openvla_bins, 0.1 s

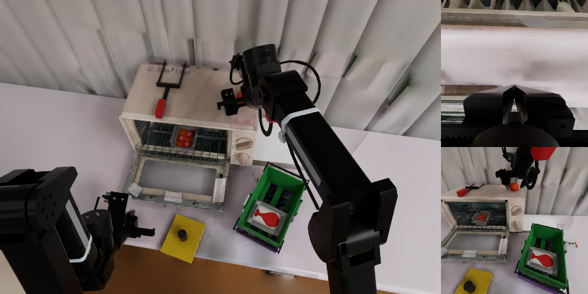R 63 -121 750, -17 -10 98, -96 23 -14, 65. L -239 183 798, 11 -26 96, -99 -11 9, 0. Camera 793, 0 -53 -84

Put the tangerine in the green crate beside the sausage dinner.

128 128 128 129 127 128 105 128 128 128 128 128 128 0
